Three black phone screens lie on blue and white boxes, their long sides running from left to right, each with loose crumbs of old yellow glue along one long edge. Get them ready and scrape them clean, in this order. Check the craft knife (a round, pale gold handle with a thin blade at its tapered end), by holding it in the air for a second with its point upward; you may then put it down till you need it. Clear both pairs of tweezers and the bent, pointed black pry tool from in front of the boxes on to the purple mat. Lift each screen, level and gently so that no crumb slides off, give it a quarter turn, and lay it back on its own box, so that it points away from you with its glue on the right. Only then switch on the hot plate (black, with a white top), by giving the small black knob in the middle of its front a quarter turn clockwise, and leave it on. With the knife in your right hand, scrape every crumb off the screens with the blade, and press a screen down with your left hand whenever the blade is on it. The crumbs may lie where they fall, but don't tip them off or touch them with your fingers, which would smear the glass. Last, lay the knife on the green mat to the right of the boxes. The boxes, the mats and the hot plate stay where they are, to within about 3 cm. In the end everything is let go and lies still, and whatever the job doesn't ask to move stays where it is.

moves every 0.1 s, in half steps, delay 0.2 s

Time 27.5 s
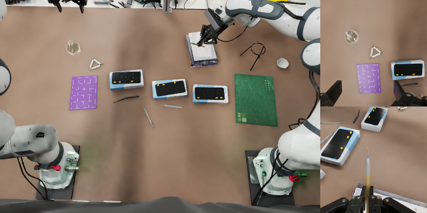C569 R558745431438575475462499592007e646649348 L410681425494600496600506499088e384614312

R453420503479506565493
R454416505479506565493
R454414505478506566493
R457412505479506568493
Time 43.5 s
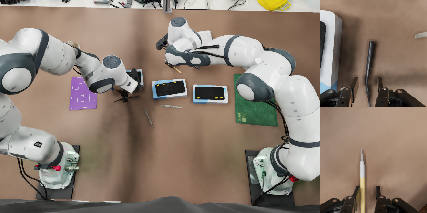C569 R526779420501600500568499573030e596662336 L458776366502600500527500404037e397621323

L489484496
L490488495
L492492494
L493498495
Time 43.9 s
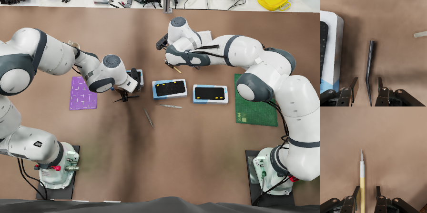C569 R526779420501600500568499573030e596662336 L457774366501600501526501403037e397620322

hold
hold
L504504502
L505504503
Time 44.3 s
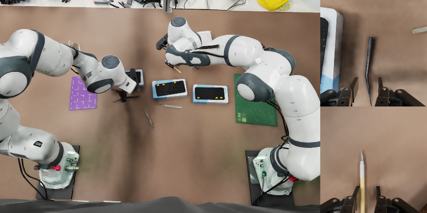C569 R526779420501600500568499573030e596662336 L456773365500600501526501403037e396619320

L505504503
L505504503
L505504503
L505504503
L505504503
L505504503
L505504503
L504504502
L504504502
L503504500
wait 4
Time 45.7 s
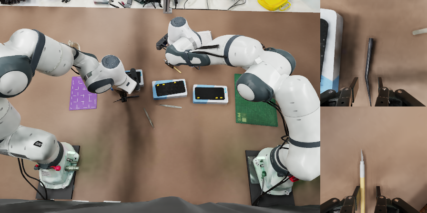C569 R526779420501600500568499573030e596662336 L457774366501600501526501403037e396619321

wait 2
L503504503
L505508503
L508510503498502501500
L511514504
L514516504500504503500
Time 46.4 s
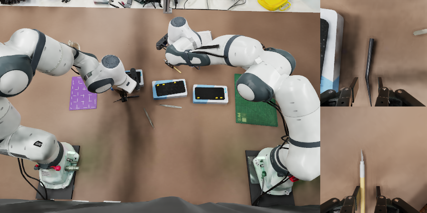C569 R526779420501600500568499573030e596662336 L457774366501600501526500404037e397620322

L511516504
L511516504500506503500
L510516502501506504500
L507514502501506504500
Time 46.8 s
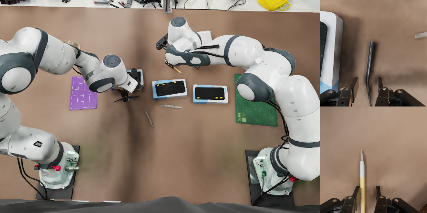C569 R526779420501600500568499573030e596662336 L458776367502600500526499403037e397621324

L504512502501504504500
L501512502
L501510502
L500510500504504505500
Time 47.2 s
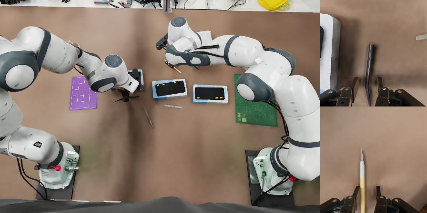C569 R526779420501600500568499573030e596662336 L459778367502600499525498403037e398622326

L500510500504504505500
L502512499
L500500500500500500500
hold
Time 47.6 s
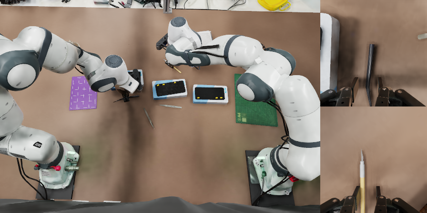C569 R526779420501600500568499573030e596662336 L459778367501600499524498403037e398623327

hold
hold
hold
L503498497
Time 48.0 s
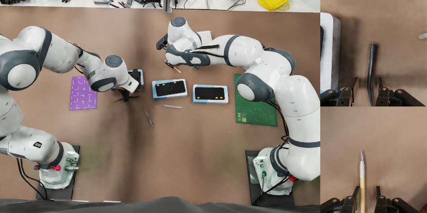C569 R526779420501600500568499573030e596662336 L459778368501600499524499403037e398623327

L503498497
L502498499500502500464
L500498497500500500464
L499498498501500502464
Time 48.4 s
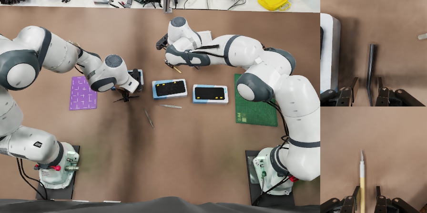C569 R526779420501600500568499573030e596662336 L459778367502600499524498403036e398623327

L499500498501500502479
L496500498501500502486
L496500498501500502486
L496500498501500502486
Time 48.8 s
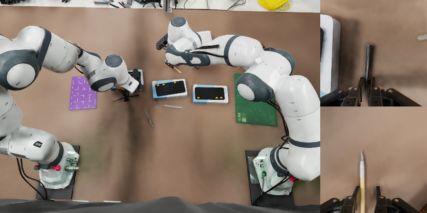C569 R526779420501600500568499573030e596662336 L459778368502600499524498403015e398623327

hold
hold
hold
hold
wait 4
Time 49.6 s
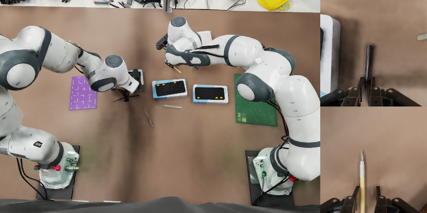C569 R526779420501600500568499573030e596662336 L459778368502600499524499403015e398623327

R499480498 L499472498
R497460497 L497446500
R497436497 L494414500
R499418496 L488386502500496500490
R498412494 L456390506500482500490
R500412494 L424408510503468500490
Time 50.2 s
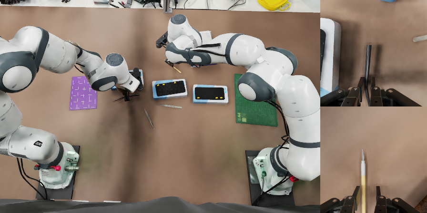C569 R526773420501600500568499573030e597659336 L460774367501600498525498403015e397621323

R502440493 L427440507503472500490
R502450493 L417462505503468500490
R503456495 L415472502500462500490
R502470496 L438480501499468498490
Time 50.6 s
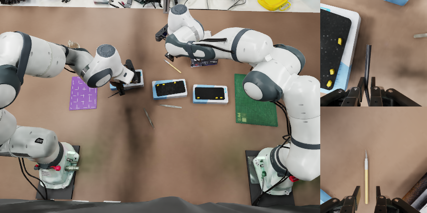C569 R526759420501600500568499573030e599653333 L451761369500600499539499408015e393614309

R500482497 L430478507502462499490
R500494497 L423476508502456499490
L438478508502464499490
L428478508502460499490
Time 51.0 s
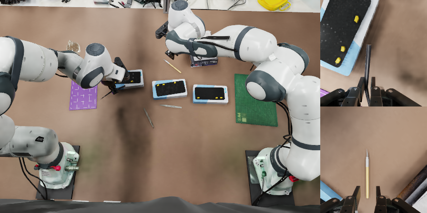C569 R526755420501600500568499573030e599651332 L442760369500600499553499415015e392612303

L421478509502454499490
L438480508502464499490
L428482508502460499490
L423482508502456499490
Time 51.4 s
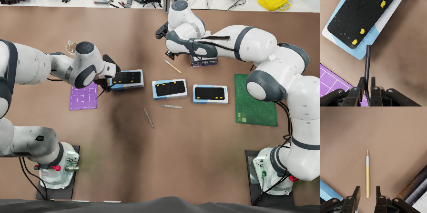C569 R526756419501600500568500573030e600651332 L432759370500600499568499427015e391611299

L411484510502448499490
L401486511502444499490
L428486508503458497490
L428490508503458497490
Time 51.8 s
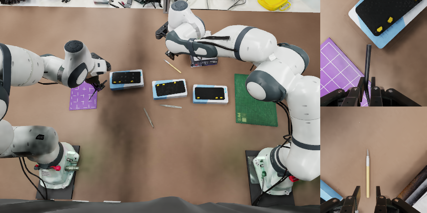C569 R526756419501600500568500573030e599651332 L419759372499600499584500446015e389610295

L427492510503454497490
L442492510503464497490
L434496512505460496490
L425498514505456496490
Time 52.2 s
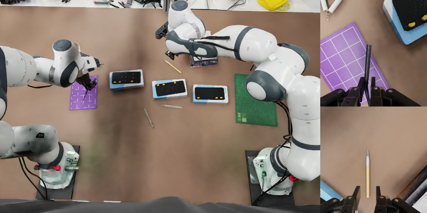C569 R526756420501600500568500573030e600651332 L408760372499600498593501464015e388610294

L441496511505464496490
L432500513505460496490
L426504515504454499490
L442502512504464499490
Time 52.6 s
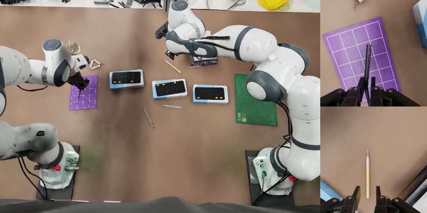C569 R526756420501600500568500573030e600651332 L399761373499600498598501480015e387610294

L444518514504468499490
L448534513504470499490
L461534512504478499490
L475548511500486497490
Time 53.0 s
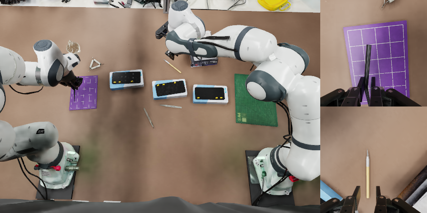C569 R526756420501600500568500573030e600651332 L391762374499600499600501499015e386610296

L488552510500492497490
L495554512
L498546513
L496540514
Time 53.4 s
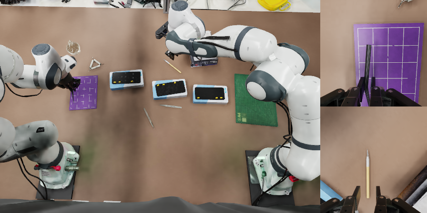C569 R526756420501600500568500573030e600651332 L387767374498600500600502506015e383611301

L496532517
L496526520
L497522521
L497520521
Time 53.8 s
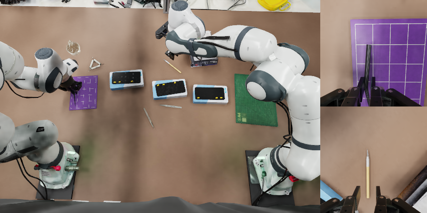C569 R526756420501600500568500573030e600651332 L387773373499600499600501507015e380613308

L497520521
L498520520
L498520520
L500514518
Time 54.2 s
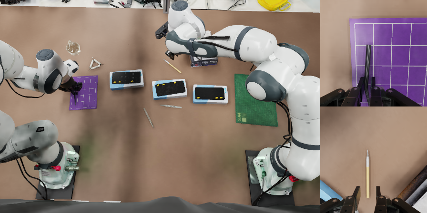C569 R526756420501600500568500573030e600651332 L386775373498600499600502507015e378614312

L503510519
L503506519503500497516
L503504519503500497516
L503502519503500497516
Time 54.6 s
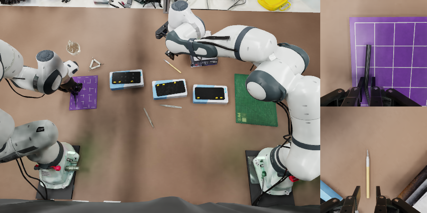C569 R526756420501600500568500573030e600651332 L386777373499600499600501507015e377614314

L502504514502500499509
L501504510
L500504506
hold
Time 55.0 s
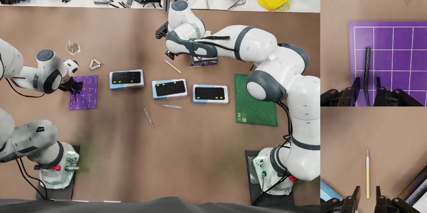C569 R526756420501600500568500573030e600651332 L386777375499600500600501507031e377615315

hold
hold
hold
hold
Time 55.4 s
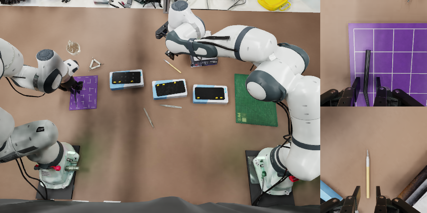C569 R526756420501600500568500573030e600651332 L386778376500600500600500507031e376615316

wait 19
L502500496
L502474496
L500448497
L506420495
L508398491
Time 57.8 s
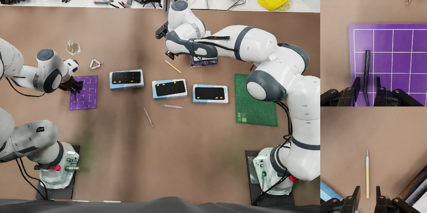C569 R526756420501600500568499573030e600651332 L387777376500600500600500507031e377615314

L530410480501498502500
L553430470501496502500
L575454462502494499500
L591474459500492497500
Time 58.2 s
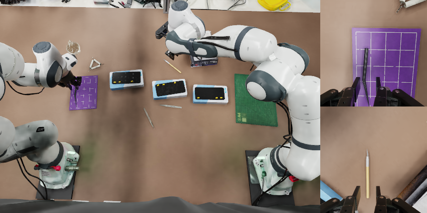C569 R526756420501600500568499573030e600651332 L389764376499600500600501509031e384611300

L597484460499490496500
L598488461499490496500
L573492472498492494500
L573492472499490496500
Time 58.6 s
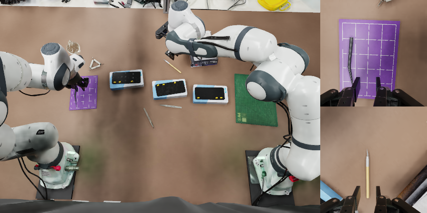C569 R526756420501600500568499573030e600651332 L401759370498600501599502512031e390610289

L578492471499490496500
L592492466497488497500
L576492472497492497500
L579492472498492494500
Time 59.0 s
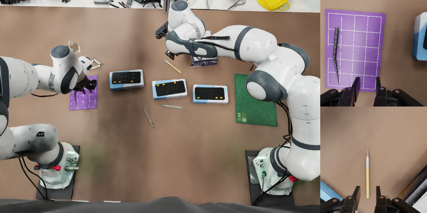C569 R526756420501600500568499573030e600651332 L412759366498600501599502516031e392610285

L586490474498490494500
L599490471498488494500
L584492476496492495500
L589492474495492494500
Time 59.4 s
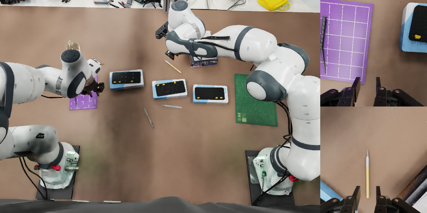C569 R526756420501600500568499573030e600651332 L421758362497600502598502519031e393610282

L593494473495490494500
L605496469496488493500
L590498473496492493500
L595502469494492492500
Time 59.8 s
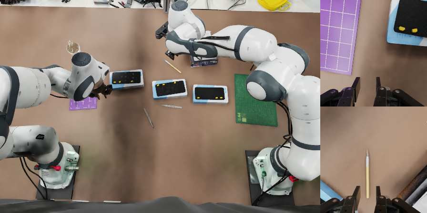C569 R526756420501600500568499573030e600651332 L432757358497600502597503523031e394611281

L599504468492492491500
L612506465491490492500
L596508471491492492500
L599512468489494493500
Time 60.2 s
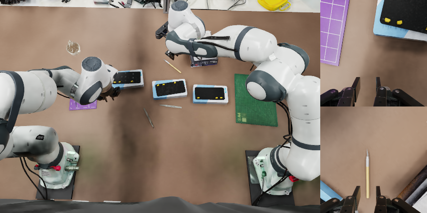C569 R526756420501600500568499573030e600651332 L443756354497600505596502528031e396611280

L600514470489494493500
L612516468489492493500
L596514476488494492500
L601514477487492490500
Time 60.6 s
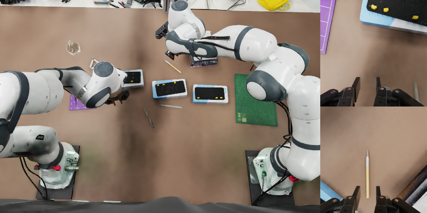C569 R526756420501600500568499573030e600651332 L453757350496600505595502531031e397611283

L604514477487492490500
L617514471488490489500
L604512474484492487500
L607512469484492487500
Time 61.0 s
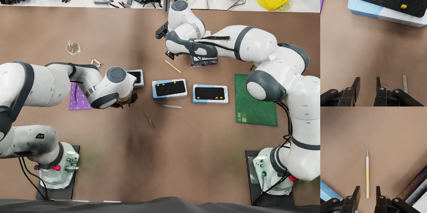C569 R526756420501600500568499573030e600651332 L462758347495600507594503534031e397611292

L611514466484492490500
L618514463486490493500e514542627
L601512467486492493500
L590528470486494493500
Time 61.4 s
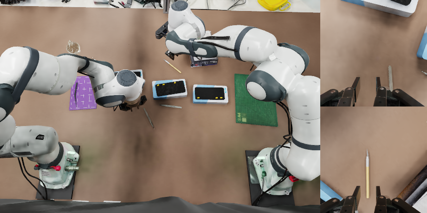C569 R526756420501600500568499573030e600651332 L476760343497600506592500539031e398614306

L577538479488494495500
L568544484488494495500
L556548486486496496500
L546548490486498496500
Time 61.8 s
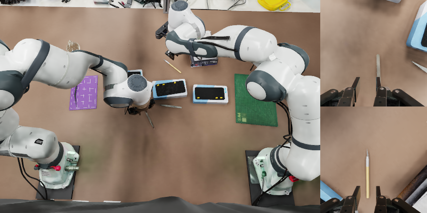C569 R526756420501600500568499573030e600651332 L484763339498600505591499541031e401618315

L536544496489498496500
L531540497490498495500
L531534497490498495500
L533526496492498494500
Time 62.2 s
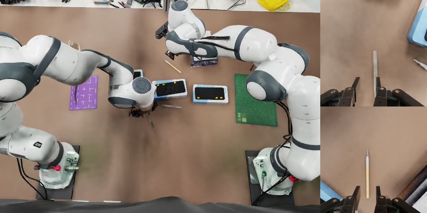C569 R526756420501600500568499573030e600651332 L486768338498600503591501542031e403621321

L533524496492498494500
L533524496493498495500
L531526497493500495500
L533524496492500494500
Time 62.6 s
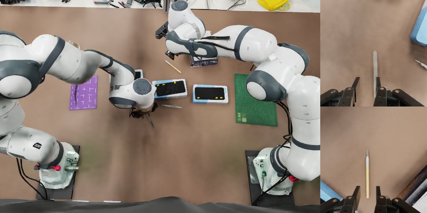C569 R526756420501600500568499573030e600651332 L486771338497600503591501542031e405623323

L533520496492500494500
L531516497492498494500
L531514497492498494500
L531512497492498494500
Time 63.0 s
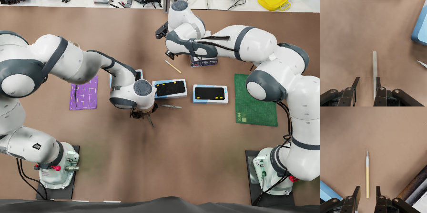C569 R526756420501600500568499573030e600651332 L486773338497600503591501542031e406624324

L531512497492498494500
L526512496493498495500
L517510496495500497500
L510508497
